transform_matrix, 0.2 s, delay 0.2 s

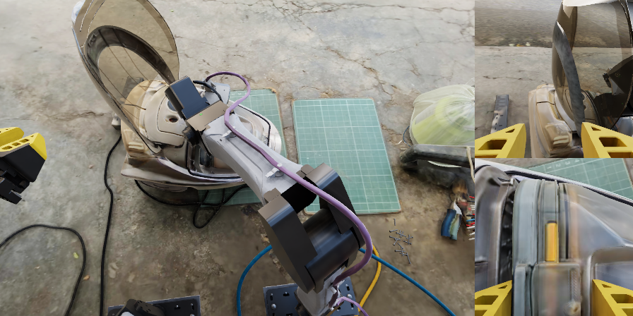R 439 -3 221, 53 -12 -84, -26 -97 -3, 48. L 315 282 460, 86 -45 -23, -43 -89 16, 36. Camera 104 -21 823, 36 -4 -93, -11 -99 0
right matrix: 0.807 -0.258 0.531 0.439 -0.231 -0.966 -0.117 -0.003 0.543 -0.028 -0.839 0.221; gripper: 0.048
left matrix: 0.281 -0.425 0.861 0.315 0.042 -0.890 -0.453 0.282 0.959 0.163 -0.232 0.460; gripper: 0.036

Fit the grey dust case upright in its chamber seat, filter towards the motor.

right matrix: 0.806 -0.260 0.532 0.439 -0.229 -0.965 -0.124 -0.005 0.545 -0.022 -0.838 0.221; gripper: 0.004
left matrix: 0.281 -0.425 0.861 0.315 0.043 -0.890 -0.453 0.282 0.959 0.164 -0.232 0.460
